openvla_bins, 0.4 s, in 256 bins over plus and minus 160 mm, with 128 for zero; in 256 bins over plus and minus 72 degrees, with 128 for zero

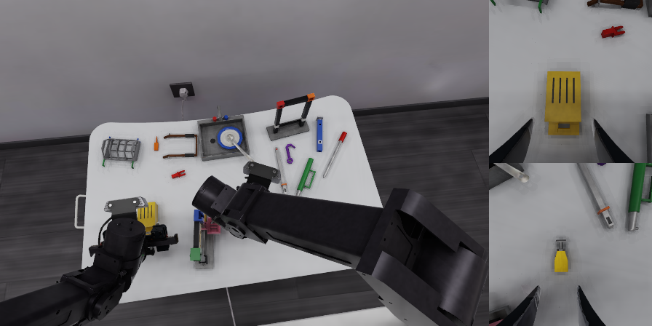R 16 105 702, 10 4 99, 96 27 -11, 37. L -222 144 691, -6 -24 97, 99 -11 3, 57. Camera 743, 0 -37 -93

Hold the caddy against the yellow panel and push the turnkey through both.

128 128 128 128 128 128 105 128 128 128 128 128 128 169
